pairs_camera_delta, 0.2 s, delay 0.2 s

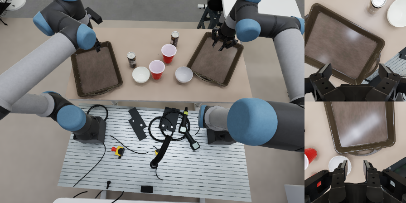R 345 -291 878, -6 35 94, 78 60 -17, 30. L -309 -291 871, 0 36 93, 73 64 -25, 85. Camera 988, 0 -38 -93

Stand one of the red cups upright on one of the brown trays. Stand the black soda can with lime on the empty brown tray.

R: position x=-132 y=-27 z=+103 rotation rx=+2.8 ry=-4.9 rz=-2.6 grip=-1 | L: position x=+123 y=-18 z=+101 rotation rx=-1.1 ry=+0.9 rz=+2.1
